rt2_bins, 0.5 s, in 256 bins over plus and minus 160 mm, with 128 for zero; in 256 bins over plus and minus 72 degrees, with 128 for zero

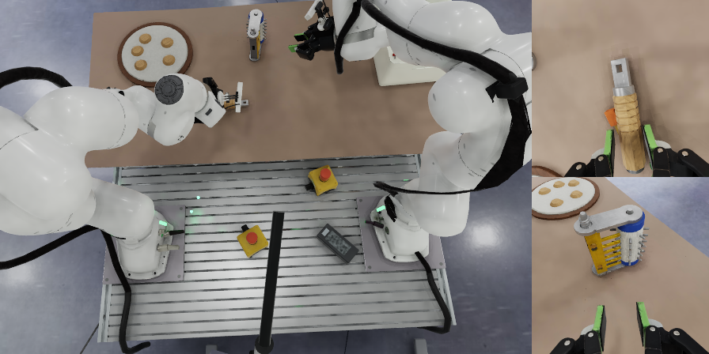R 512 -108 99, 37 70 -62, 88 -47 -1, 40. L 354 147 31, 37 -22 -90, -93 0 -38, 40. Camera -219 21 1083, 29 -1 -96, -6 -100 -1

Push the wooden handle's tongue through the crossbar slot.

0 128 128 128 128 128 128 138 129 128 125 128 128 129 255
